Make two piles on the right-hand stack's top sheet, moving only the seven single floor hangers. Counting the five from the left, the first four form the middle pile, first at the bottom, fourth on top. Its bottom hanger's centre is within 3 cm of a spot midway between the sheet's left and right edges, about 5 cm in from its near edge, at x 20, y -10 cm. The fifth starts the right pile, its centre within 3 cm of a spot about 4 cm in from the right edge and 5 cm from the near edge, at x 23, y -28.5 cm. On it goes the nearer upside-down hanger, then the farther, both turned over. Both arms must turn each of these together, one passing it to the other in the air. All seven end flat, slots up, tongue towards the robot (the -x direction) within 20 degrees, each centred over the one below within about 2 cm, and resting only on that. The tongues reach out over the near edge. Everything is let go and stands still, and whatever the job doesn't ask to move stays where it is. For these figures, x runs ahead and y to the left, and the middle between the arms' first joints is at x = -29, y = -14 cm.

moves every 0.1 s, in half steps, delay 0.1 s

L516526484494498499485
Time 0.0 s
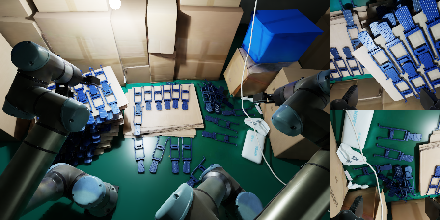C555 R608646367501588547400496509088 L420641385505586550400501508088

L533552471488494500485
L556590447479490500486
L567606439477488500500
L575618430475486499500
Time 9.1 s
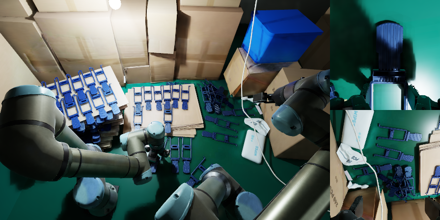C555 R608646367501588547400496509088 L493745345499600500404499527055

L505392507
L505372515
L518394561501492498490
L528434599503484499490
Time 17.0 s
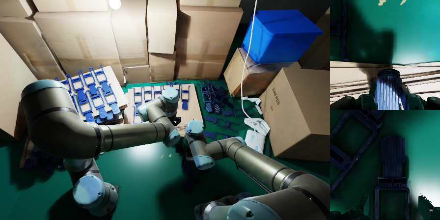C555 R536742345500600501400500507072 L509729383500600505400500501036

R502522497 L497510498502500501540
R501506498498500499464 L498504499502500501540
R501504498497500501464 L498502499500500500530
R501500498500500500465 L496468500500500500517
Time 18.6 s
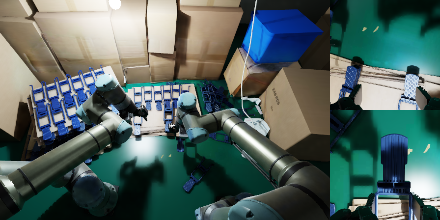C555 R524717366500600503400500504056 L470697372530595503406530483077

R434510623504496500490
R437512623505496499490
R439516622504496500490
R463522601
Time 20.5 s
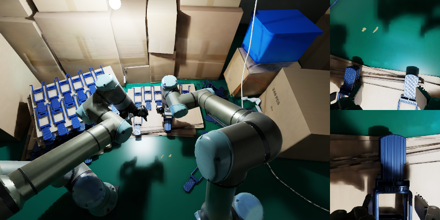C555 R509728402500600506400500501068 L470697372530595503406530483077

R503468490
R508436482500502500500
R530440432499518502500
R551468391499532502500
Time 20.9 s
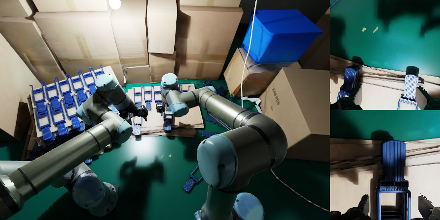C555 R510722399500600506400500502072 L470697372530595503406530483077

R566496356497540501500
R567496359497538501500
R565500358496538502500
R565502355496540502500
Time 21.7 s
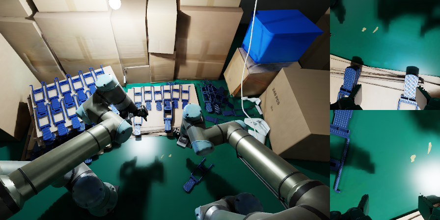C555 R533722349501600502411500546072 L470697372530595503406530483077

R564550364497530501500
R561550365499530502500
R550542388499524502500
R540534410499520502500
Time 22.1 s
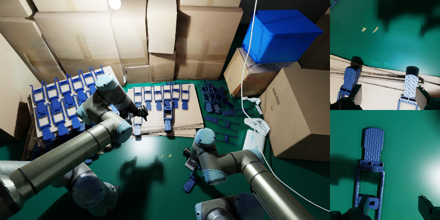C555 R544730325500600501422500562072 L470697372530595503406530483077

R521518452499510502500
R508510477
hold
hold
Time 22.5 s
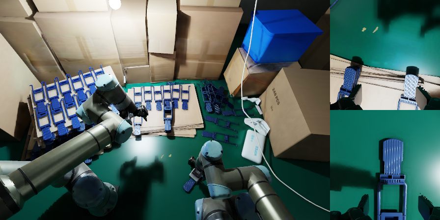C555 R548733316500600500426499567072 L470697372530595503406530483077

hold
R498530499
R497558498
R497570498
R498558499
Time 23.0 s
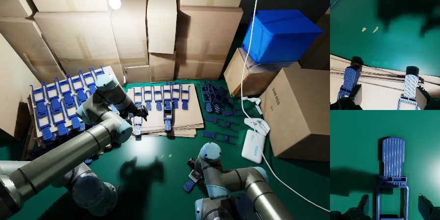C555 R548739316499600500426499567072 L470697372530595503406530483077

R500534500
R499520497
R500504500500500500464
R500502500498502499464
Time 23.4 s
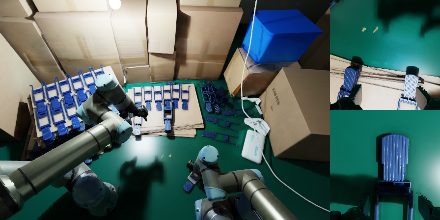C555 R547745316499600500426499567072 L470697372530595503406530483077

R500498500500500500465
R500498500500500500481
R500466500500500500481
R500438500498502499481
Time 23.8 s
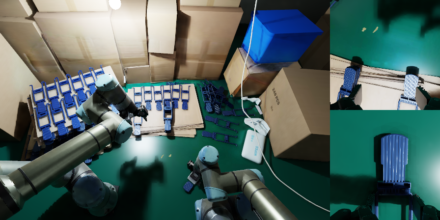C555 R547745316500600500426500567056 L470697372530595503406530483077

R501394519501498498490
R503380534
R506408582502482501490
R509452618502472501490
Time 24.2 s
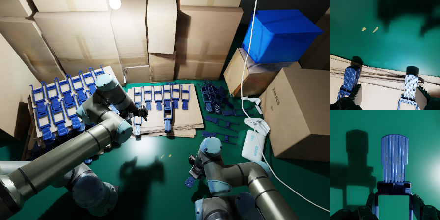C555 R548728320500600500425500566056 L470697372530595503406530483077

R512494645500464500490
R511500647500468500490
R512504648500468500490
R510504648500468500490
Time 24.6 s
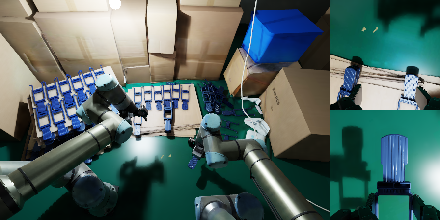C555 R549725344500600500413500550056 L470697372530595503406530483077

R510506648500466500490
R511506649500468500490
R512506648500468500490
R512504648500468500490
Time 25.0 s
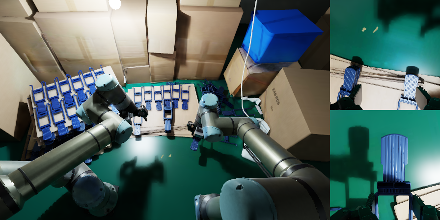C555 R551726371500600500405500531056 L470697372530595503406530483077

R512508645500468500490
R512510645500468500490
R510520616500480500490
R508528590500490500490
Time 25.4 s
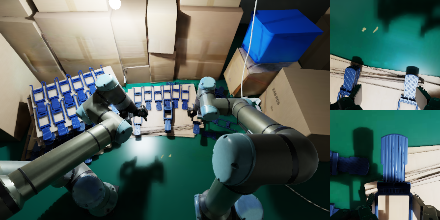C555 R553728397500600500401500511056 L470697372530595503406530483077

R505522544
R501508522
hold
hold
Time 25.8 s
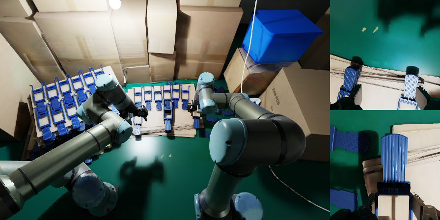C555 R554731405500600500400500509056 L470697372530595503406530483077

R499512502
R499528502
R500534500
R499528497
R499516497500500500515
R499510497500500500515
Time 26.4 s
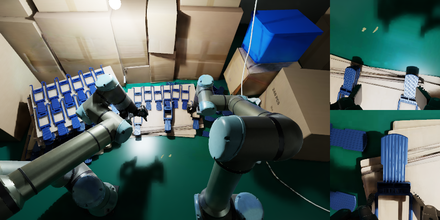C555 R554735406500600500400500509056 L470697372530595503406530483077

R499504497498500499515
R499502497498500499508
R504472493498502499493
R509442492500504500493
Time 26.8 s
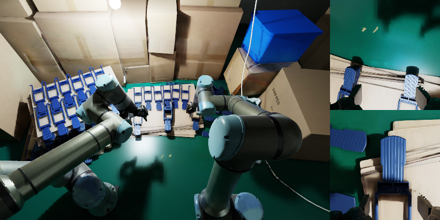C555 R554736405500600500400500509070 L470697372530595503406530483077

R519442483500526500493
R524466479502548501500
R531490470500564500500
R533496466500564500500
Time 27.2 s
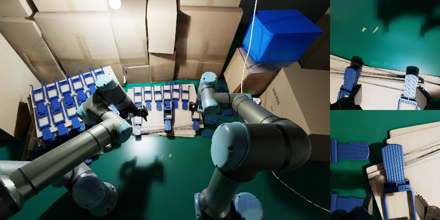C555 R557728402500600500404500528063 L470697372530595503406530483077

R537498464500562500500
R537500464500562500500
R539500465500564500500
R537502464500564500500
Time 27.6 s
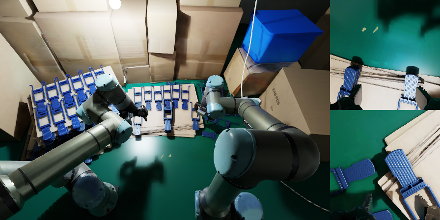C555 R563727396500600500422500562063 L470697372530595503406530483077

R539504460500564500500
R539506460500562500500
R541510461500564500500
R542512459500564500500
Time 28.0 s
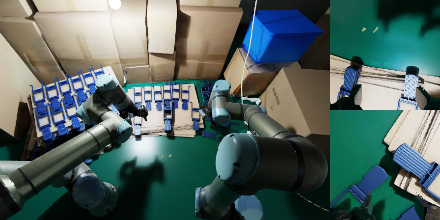C555 R570728389500600500452500588063 L470697372530595503406530483077

R543514458500564500500
R543514458500562500500
R543516458500562500500
R544518456500562500500
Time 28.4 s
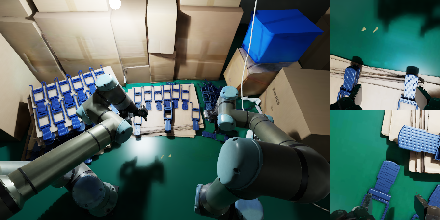C555 R578731381500600500490500600063 L470697372530595503406530483077

R537518464500552500500
R530514471500542500500
R515508486500522500500
R507502492500510500500
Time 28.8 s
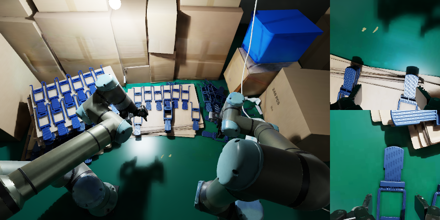C555 R584734375500600500521500598063 L470697372530595503406530483077

hold
hold
R478524506
R457548515
R460564514
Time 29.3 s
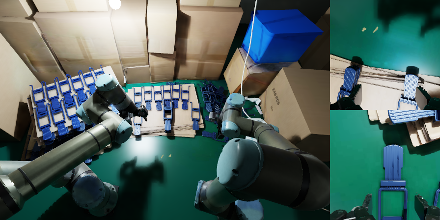C555 R583736376500600500523500597063 L470697372530595503406530483077

R480558507
R496538500
R498522499
R498506499500500500464
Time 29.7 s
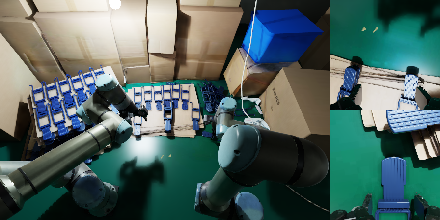C555 R579745377500600500523500597063 L470697372530595503406530483077

R500502500500500500464
R500498500500500500465
R500498500500500500481
R500464500500500500481
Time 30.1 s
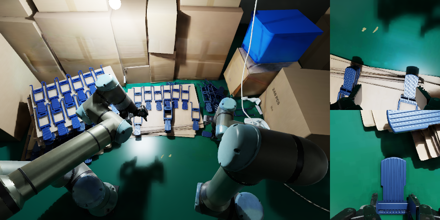C555 R579745377500600500523500597047 L470697372530595503406530483077

R500432500500500500481
R496388502502498504490
R489376503502494508490
R480388507509482524490
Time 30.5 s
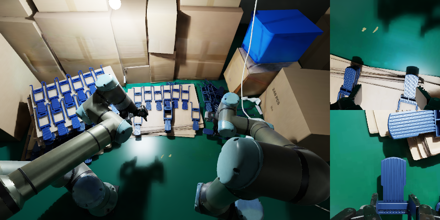C555 R578732377499600500522500598047 L470697372530595503406530483077

R473414507515474538490
R468434507518468549490
R465436505517466551490
R464436507518466549490
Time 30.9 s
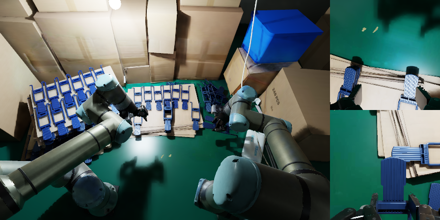C555 R573717378475597506507495600047 L470697372530595503406530483077

R464436507518466549490
R461434508518468549490 L523498504498492487500
R461434508518466549490 L546494508496486475500
R464442507520468550490 L575490513493476457500
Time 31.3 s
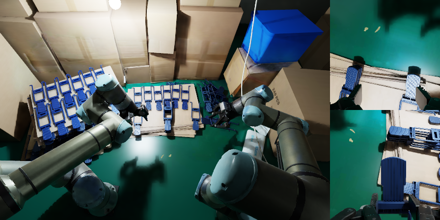C555 R566705379444583507489484598047 L472697372534594503408534481077

R468450507518466549490 L590488517491472451500
R474460506518468549490 L598486517490470446500
R476462505518466549490 L601486516490470446500
R477464503520468550490 L599486515491470444500
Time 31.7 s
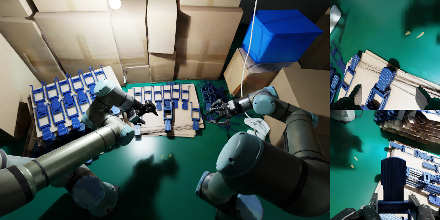C555 R560697380421561501476467592047 L488695376560580507427558464077

R477464503518466549490 L601486516491468444500
R477466503518466549490 L600486518490470446500
R476466505518466549490 L600486518490470446500
R475464504517466551490 L598486517490470446500
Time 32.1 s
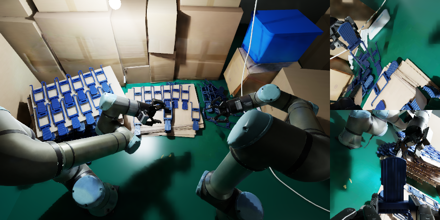C555 R555690380407534488471449581047 L507692379582555517459576449077

R476464502517466551490 L599486515491470444500
R477466500518466549490 L598486517490470446500
R477468500518468549490 L598486517490470446500
R480472502514472540490 L582488514491474456500
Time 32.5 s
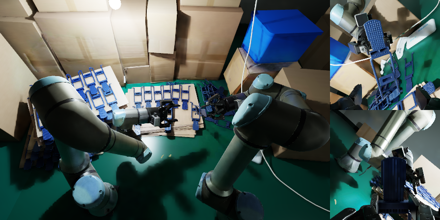C555 R551684380405506470474432569047 L524689383591526532498580441077

R485478503511478534490 L566490513493480464500
R493488500506488517490 L535496506497490482500
R496496500502494508490 L517498503499496490500
hold
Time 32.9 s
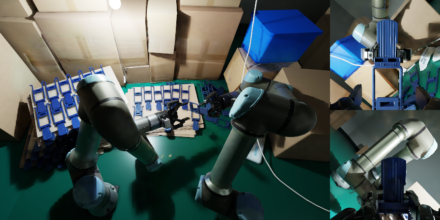C555 R548680381409491459480424562047 L535687385590509542521576439077

hold
hold
hold
L523504513
L547506527
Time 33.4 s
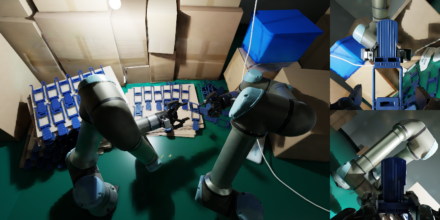C555 R548680381409491458479424562047 L535687385590509542521576439077

L557508530
L549506523
L529506514
L518502508
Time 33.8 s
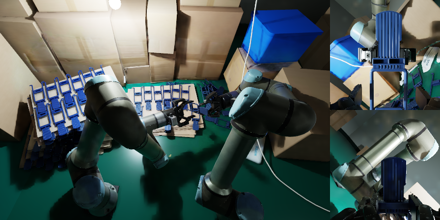C555 R548680381410491458479424562047 L543688390591508542521576439077

L505502503499500502460
L502500501499500502460
L500498500500500500460
L498498499501500498472
